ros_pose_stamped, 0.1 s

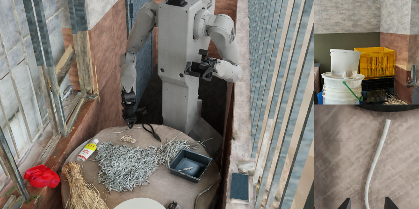R 324 -179 27, 0 0 -100, 68 74 0, 31. L 363 226 508, 97 0 23, 0 -100 0, 89. Camera 1737 765 1336, -73 -39 -56, -47 88 0
right_pose: {position: {x: 0.3244, y: -0.1787, z: 0.0267}, orientation: {x: -0.364, y: -0.931, z: -0.002, w: 0.002}}
right_gripper: {position: 0.0311}
left_pose: {position: {x: 0.3630, y: 0.2263, z: 0.5077}, orientation: {x: -0.621, y: 0.000, z: -0.784, w: 0.000}}
left_gripper: {position: 0.0891}

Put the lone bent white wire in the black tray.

right_pose: {position: {x: 0.3258, y: -0.1784, z: 0.0133}, orientation: {x: -0.365, y: -0.931, z: -0.003, w: -0.001}}
right_gripper: {position: 0.0233}
left_pose: {position: {x: 0.3631, y: 0.2264, z: 0.5077}, orientation: {x: -0.621, y: 0.000, z: -0.784, w: 0.001}}
